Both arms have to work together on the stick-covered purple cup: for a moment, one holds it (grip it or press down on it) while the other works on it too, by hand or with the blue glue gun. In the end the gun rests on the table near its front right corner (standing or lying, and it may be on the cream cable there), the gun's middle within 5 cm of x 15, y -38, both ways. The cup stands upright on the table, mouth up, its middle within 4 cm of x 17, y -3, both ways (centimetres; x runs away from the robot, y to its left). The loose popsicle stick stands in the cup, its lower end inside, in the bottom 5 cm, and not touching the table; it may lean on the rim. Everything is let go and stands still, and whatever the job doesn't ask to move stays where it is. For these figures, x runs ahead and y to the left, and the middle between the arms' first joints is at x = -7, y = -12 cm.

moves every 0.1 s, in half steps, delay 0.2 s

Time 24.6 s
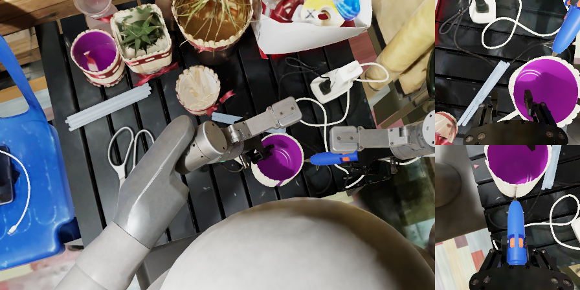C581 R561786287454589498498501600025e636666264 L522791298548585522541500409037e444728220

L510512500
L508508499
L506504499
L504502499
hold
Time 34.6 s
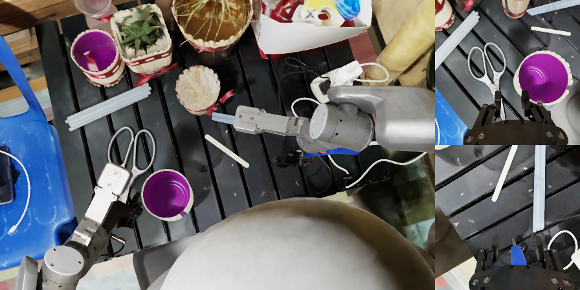C581 R528794294475597507528501596050e614696279 L455777269526577558591502458029e435709154

R441520498498522500500 L459488470513486494500
R443522502498524498500 L456484474516484493500
R442518496498522500500 L456490472513486494500
R467510500498512500500 L477496482507492497500
R474508497498510500500e474508510 L482498485505494497500
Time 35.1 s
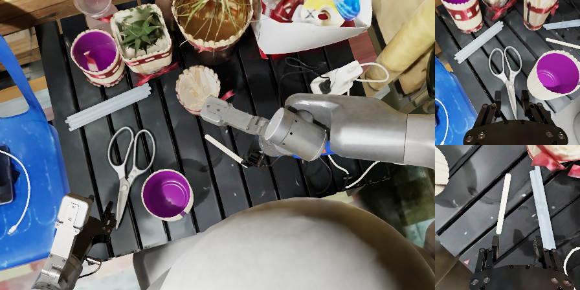C581 R514799295479597512548500588050e602709277 L444771264522565573595502470029e442700143

R475508504500512498500e472506511 L480490488509494497500
R473506505500510498500 L478494486507492497500
R477506504500508500500 L486496489505494497500
R481506505500508500500 L487498492504496499500
R486506502498506500500 L489498492504496499500
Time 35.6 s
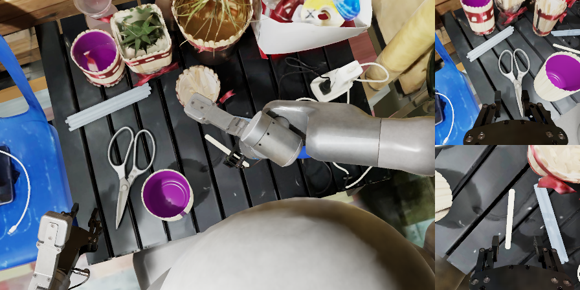C581 R508801295481597513555500584050e595713277 L439770261519561577597501476029e446697140

R486504502500506502500e486496512 L491498492
R487504504500506500500e487494514 L493496495502498498500
R491502506500504498500 L491496494505498497500
R489502506500504500500 L493498495
R493500505 L495500495
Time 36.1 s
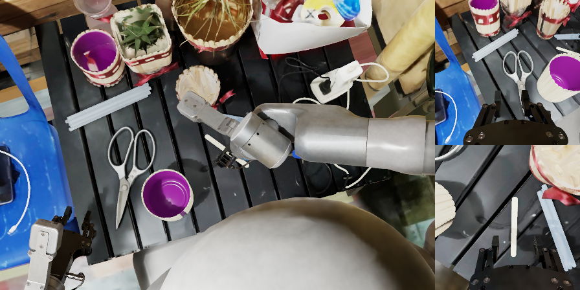C581 R505803295482597513558500581050e592714277 L436768260518558580597501478029e447696139

R497498504
hold
hold
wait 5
R484514511494500489472
R470526521487500481472
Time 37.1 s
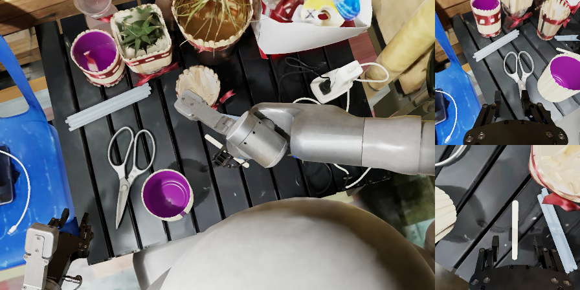C581 R504803295482597513560500580050e587715278 L436768259518557580598500478029e448696139

R463518526488500486482
R476518520492502488500
R483520513495502491500e452482528
R486518510497500495500e460476532
R493514517499498494500
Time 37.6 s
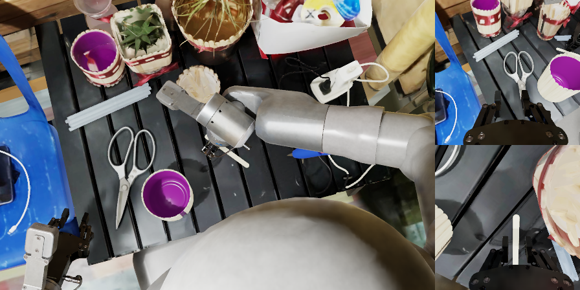C581 R498809298494600503561501579023e574715281 L436768259518557580598500478029e448696139

R496514511499498494500
R493512505497498495500
R495512505e473484516
R494512509499500496500e473482518
R498510512
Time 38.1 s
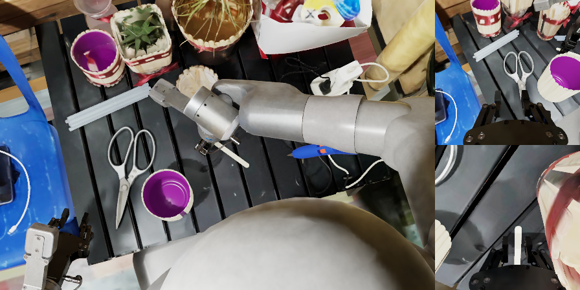C581 R496812299498600500560501580023e567713284 L436768259518557580598500478029e448696139

R497504506
hold
R502500502
R502500502
R502500502
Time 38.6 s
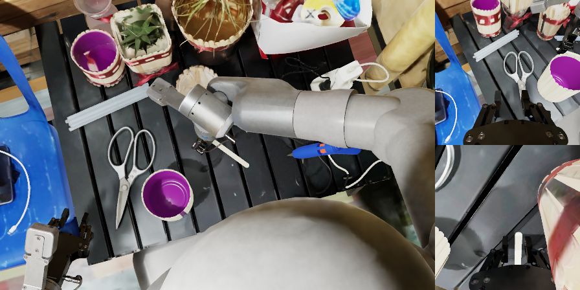C581 R495814301499600500560500580023e564711286 L436768259518557580598500478029e448696139

hold
R502502502
R502504502
R500506500
R500506500e490488510
R500504500e490486512
R501502504
R498504500
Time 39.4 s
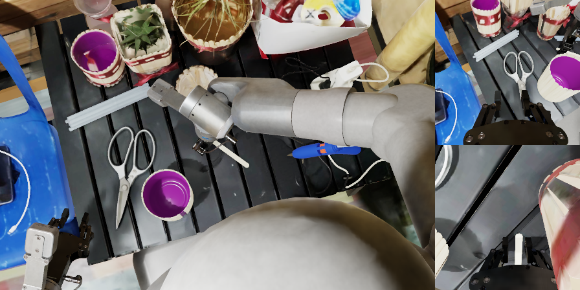C581 R496815301500600500560500580023e563710287 L436768259518557580598500478029e448696139

R498506498
R500506500
R500500500
R500500500
hold
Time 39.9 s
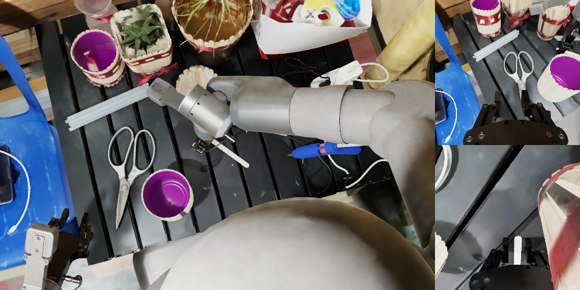C581 R495815301499600500560500580021e562709288 L436768259518557580598500478029e448696139

hold
hold
R500504498
hold
hold
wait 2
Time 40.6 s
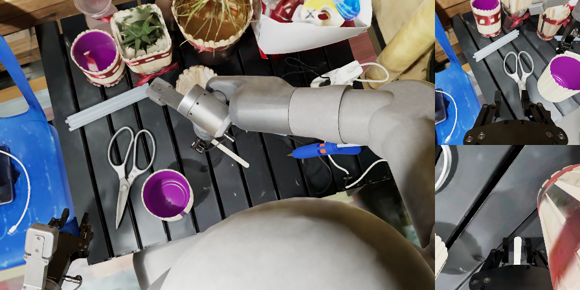C581 R495815301499600500560500580021e562709288 L436768259518557580598500478029e448696139

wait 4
R502504498500500500495
R502504498500500500495
R502504498500500500495
R502504500500500500495
R502504500500500500495
R504504501500500500495e496490510
R504502501500500500495e496490510
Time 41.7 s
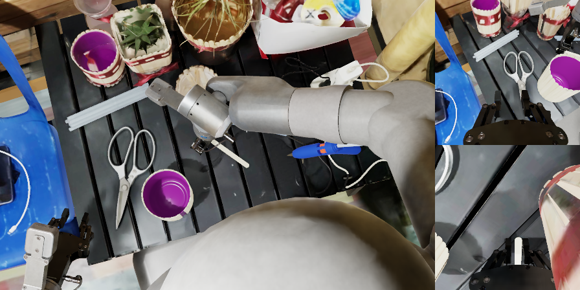C581 R495816301499600500560501580013e561709288 L436768259518557580598500478029e448696139

R504502501500500498495
R502502500500500498495
R502500500500500500495
R502500500500500500495
R502500500500500500508
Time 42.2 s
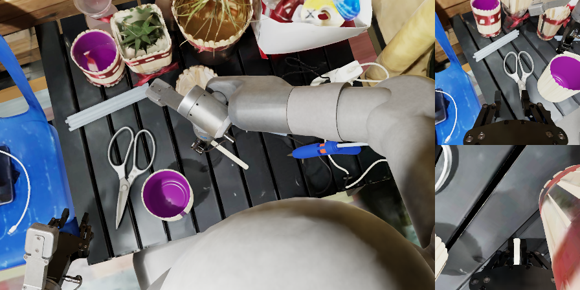C581 R495816301499600500560500580008e561708289 L436768259518557580598500478029e448696139

hold
hold
R502464498503500505500
R505428495506498509500
R489418492507494517500
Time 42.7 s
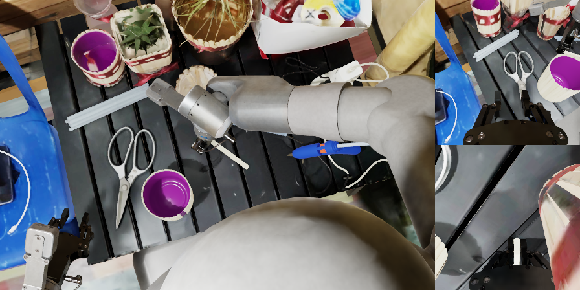C581 R495815301499600501560500580008e563707289 L436768259518557580598500478029e448696139

R481426493508490522500
R481434493511488520500
R481438493511486520500
R477438490511486520500
R482440489509488520500
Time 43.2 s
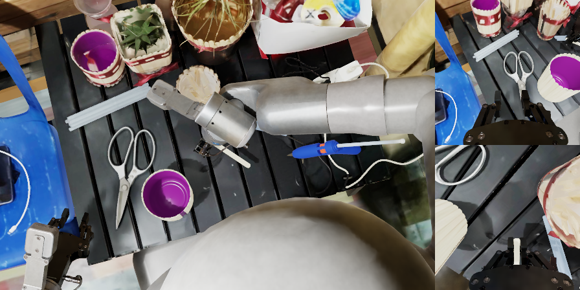C581 R494798298484598508553502585008e577704292 L436768259518557580598500478029e448696139

R482440487509486520500
R482440489511486520500
R482440489511486520500
R482442487509486520500
R482440487509486520500e533490496
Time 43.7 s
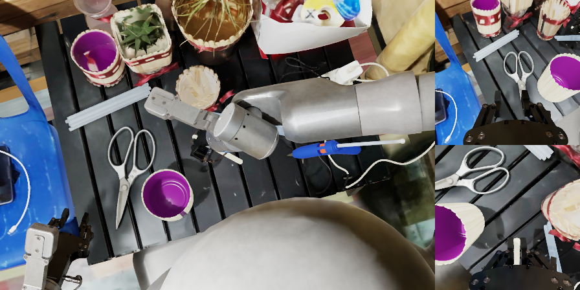C581 R488782295464592515541502591008e588699293 L436768259518557580598500478029e448696139

R482440487509486520500e534490494
R481444482507488519500
R479448482509488520500
R466462474506488521500
R460478461504488523500
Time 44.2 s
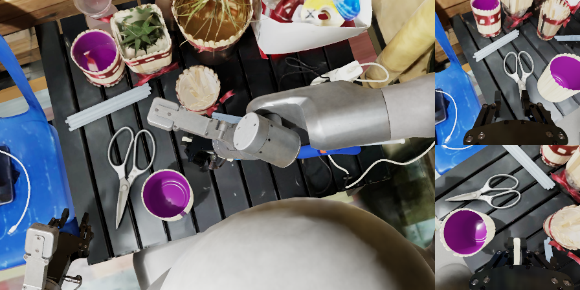C581 R484768292447583517530500595008e594696293 L436768259518557580598500478029e448696139

R455486454502486523500
R456490450500486520500
R455490454502488521500
R455490454502488521500e490526486
R475494469500492512500e494520489
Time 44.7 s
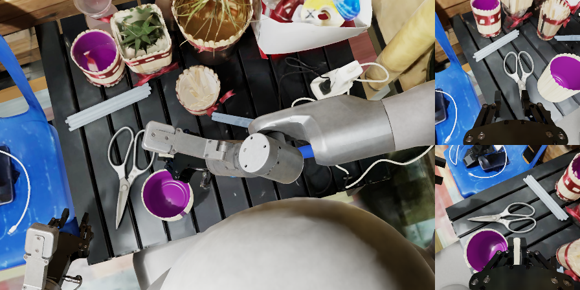C581 R474764284431571514520501598008e594698292 L436768259518557580598500478029e448696139

R476494473500494510500
R470490476503492515500
R471492469500492514500
R485496481499496506500
R487496483501496506500
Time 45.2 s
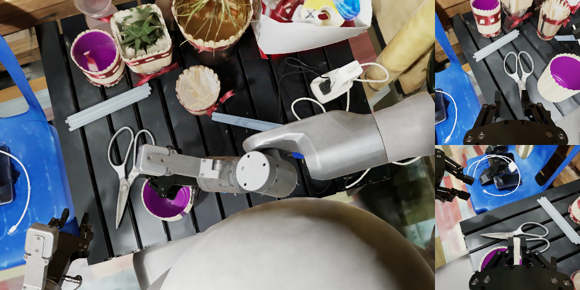C581 R465762276421560510512501599008e592702290 L436768259518557580598500478029e448696139

R485494483501496508500
R485496481499496506500
R486494485501496506500
R486494485501496506500
R488496486499496506500
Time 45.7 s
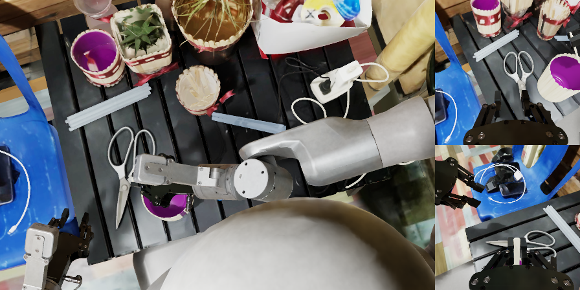C581 R462762273418556508510500599008e591703289 L436768259518557580598500478029e448696139

R488496486499496506500
R492498488
R495496491
R497496495
R498496498
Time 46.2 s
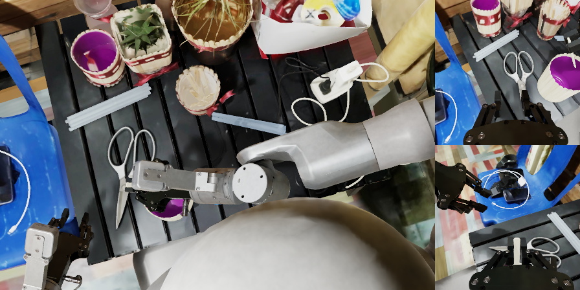C581 R460761271416553507508500600008e590704289 L436768259518557580598500478029e448696139

R498496498
R498496498
R498496498
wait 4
R509528497501498506500
R517556497502500513500
R524564500
R523560496499500506500
R518556499500500510500
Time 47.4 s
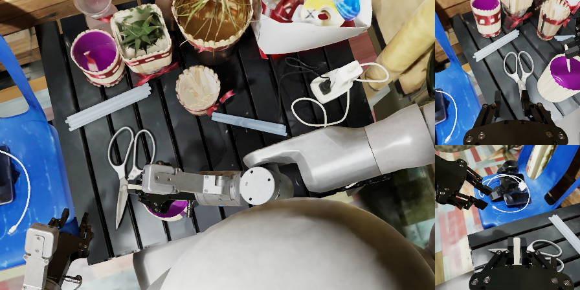C581 R461766271412548506507500600009e591706287 L436768259518557580598500478029e448696139

R523562498501500506500
R513536498
R511530498500500502500e505516481
R509526497e506516479
R510530500500502502500
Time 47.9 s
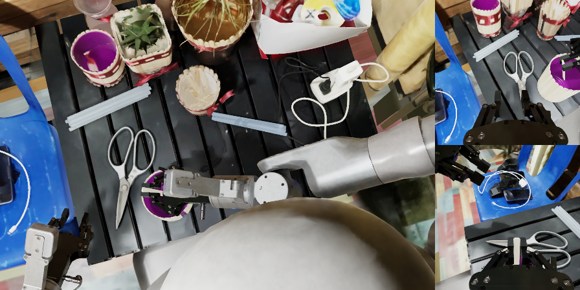C581 R465778270409541506506500600009e592709283 L436768259518557580598500478029e448696139

R508522501501502504500
R506518501
R506518499500500502500
R507516497
R507520497500500502500
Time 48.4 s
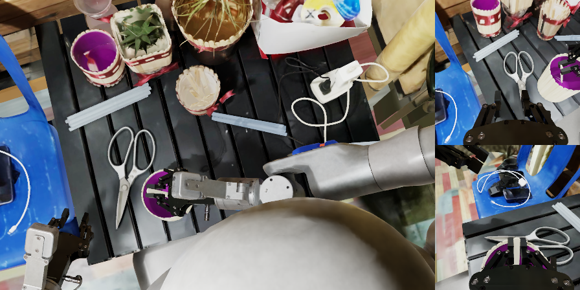C581 R466783271408538507507500600009e592712280 L436768259518557580598500478029e448696139

R505516497
R505512497
R503506496
R502504498
R502502498
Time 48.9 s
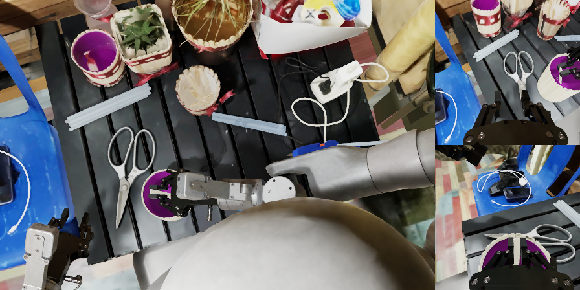C581 R467785270407537507507500600009e592713279 L436768259518557580598500478029e448696139

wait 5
R500502500500500500516
R500500500500500500516
R500500500500500500511
hold
hold
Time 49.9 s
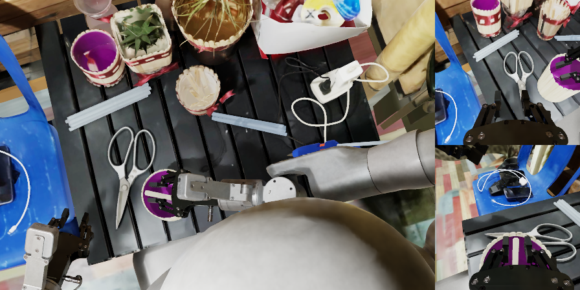C581 R468786270408538507507500600023e593712279 L436768259518557580598500478029e448696139

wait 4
R518464503500494500500
R536430504500490498500
R543442522503480494500
R542468526504470490500
R542482536506468489500
